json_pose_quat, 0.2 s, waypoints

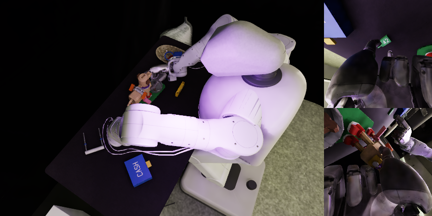R 510 -23 102, 7 86 -51, -100 7 -1, 55, tips -54 -63 202, -53 -132 202, -25 -77 96, -5 -81 91, 14 -87 80. L 386 234 49, 6 1 -100, 19 -98 0, 43, tips -46 70 198, -44 121 198, -22 72 103, -2 75 100, 16 82 87. Camera 62 534 1045, 27 -43 -86, -85 -53 0
{"right": {"position": [0.510, -0.023, 0.102], "rotation": [0.365, -0.594, 0.635, 0.332], "gripper": 0.055, "thumb": [-0.054, -0.063, 0.202], "index": [-0.053, -0.132, 0.202], "middle": [-0.025, -0.077, 0.096], "ring": [-0.005, -0.081, 0.091], "little": [0.014, -0.087, 0.080]}, "left": {"position": [0.386, 0.234, 0.049], "rotation": [0.000, -0.995, -0.095, -0.029], "gripper": 0.043, "thumb": [-0.046, 0.070, 0.198], "index": [-0.044, 0.121, 0.198], "middle": [-0.022, 0.072, 0.103], "ring": [-0.002, 0.075, 0.100], "little": [0.016, 0.082, 0.087]}}

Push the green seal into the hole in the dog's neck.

{"right": {"position": [0.508, -0.022, 0.102], "rotation": [0.371, -0.590, 0.634, 0.335], "gripper": 0.039, "thumb": [-0.055, -0.062, 0.202], "index": [-0.053, -0.131, 0.202], "middle": [-0.026, -0.077, 0.096]}, "left": {"rotation": [0.000, -0.995, -0.095, -0.030], "gripper": 0.045, "index": [-0.044, 0.120, 0.198]}}
